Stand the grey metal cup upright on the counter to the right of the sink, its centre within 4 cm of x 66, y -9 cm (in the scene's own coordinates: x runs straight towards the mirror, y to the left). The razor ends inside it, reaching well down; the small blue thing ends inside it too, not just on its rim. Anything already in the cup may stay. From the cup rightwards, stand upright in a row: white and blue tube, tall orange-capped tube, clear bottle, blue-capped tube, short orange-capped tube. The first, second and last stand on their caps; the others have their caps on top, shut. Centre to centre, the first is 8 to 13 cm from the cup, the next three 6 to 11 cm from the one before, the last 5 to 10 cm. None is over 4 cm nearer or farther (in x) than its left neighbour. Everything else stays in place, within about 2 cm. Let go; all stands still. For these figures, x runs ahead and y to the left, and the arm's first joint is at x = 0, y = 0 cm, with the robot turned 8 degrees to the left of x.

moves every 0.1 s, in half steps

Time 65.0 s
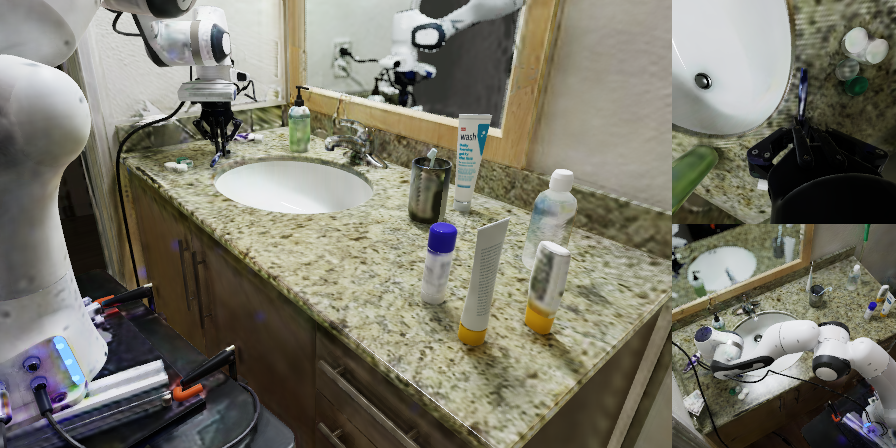C525 R423593552501600499400501504012e419490440

R500480502
R498456500
R499442496
R500432494
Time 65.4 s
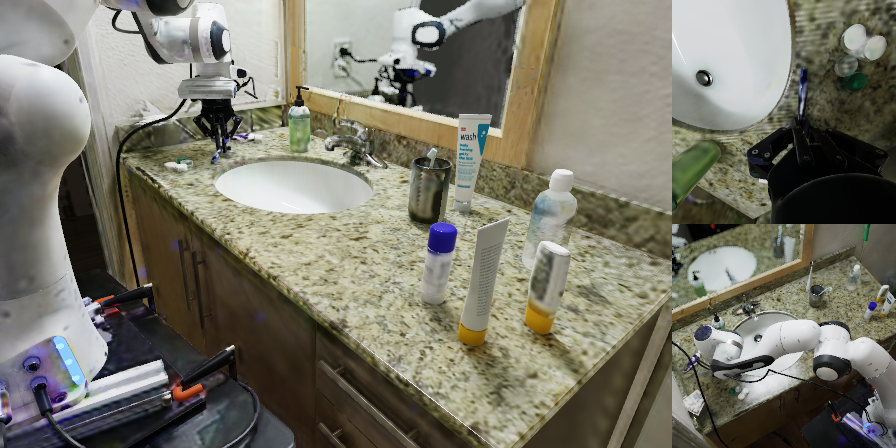C525 R423590553502600501400502504012e419489440

R498444491
R496460484
R494476482
R494484482495500503490
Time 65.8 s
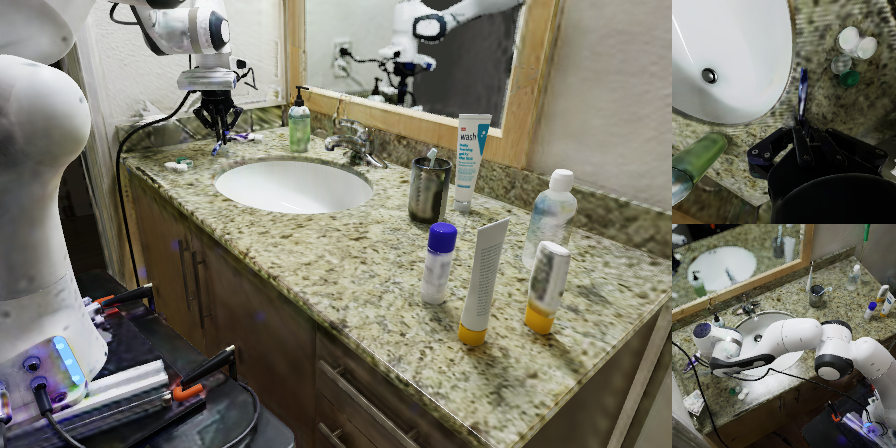C525 R424586554502600502400502504012e419487439

R494486482495500503490
R494486482495500503490
R494486482495500503490
R494486482495500503490
R494486482
R493488486
R494492490
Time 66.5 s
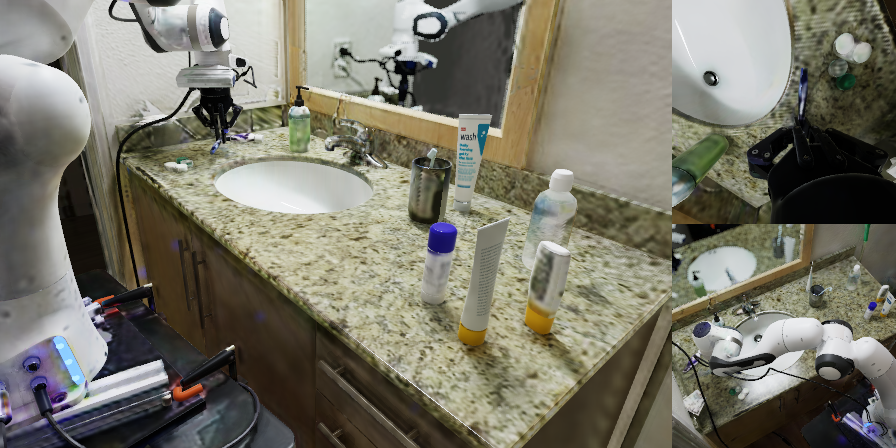C525 R423584553502600501400502504012e419486439

R496496493
R496498493
R496498493
R496498493
R497498495
R497498495
R497498495
R497498495
R497498495
R497498495
R497498495
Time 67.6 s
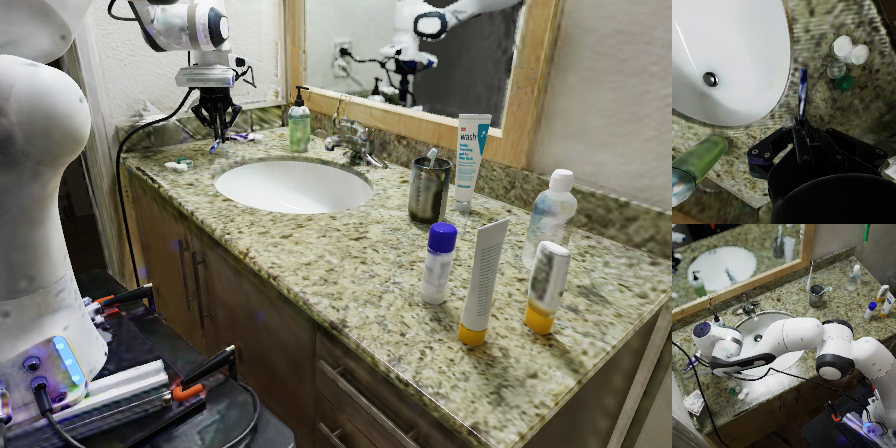C525 R423584552502600500400502504012e419485438

R499498496
hold
hold
hold
hold
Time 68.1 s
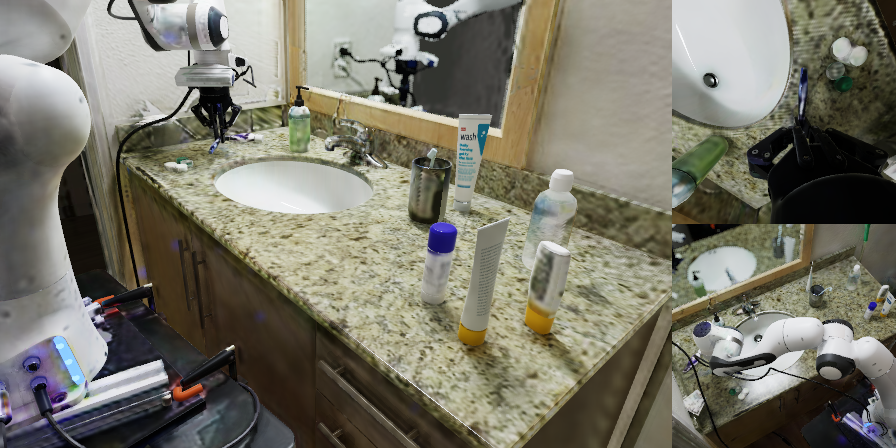C525 R423584552501600500400501505012e419485438

hold
hold
hold
hold
R527494482504510493490
